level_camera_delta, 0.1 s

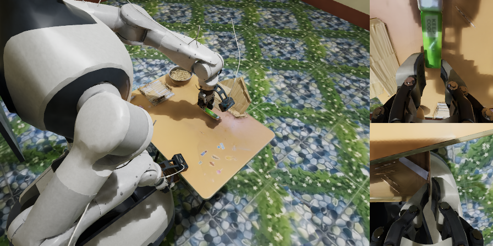R -66 922 411, 29 94 18, 46 3 -89, 2. L 97 827 742, 2 100 -1, -69 0 -73, 20. Camera 859, 0 78 62, 100 0 0

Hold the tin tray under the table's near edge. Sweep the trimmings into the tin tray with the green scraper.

R500500500500500500498 L498501499500500500480
